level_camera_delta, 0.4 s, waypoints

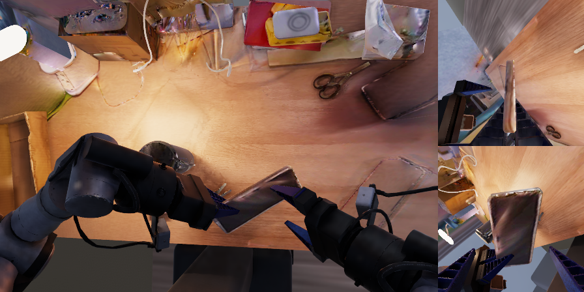R 11 656 -72, -66 64 39, 25 67 -70, 103. L -87 674 -82, 65 69 -31, -49 69 53, 10. Camera 849, -17 98 7, 99 17 0

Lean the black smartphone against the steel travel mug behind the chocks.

R508492494499499499501 L453509483514511497490
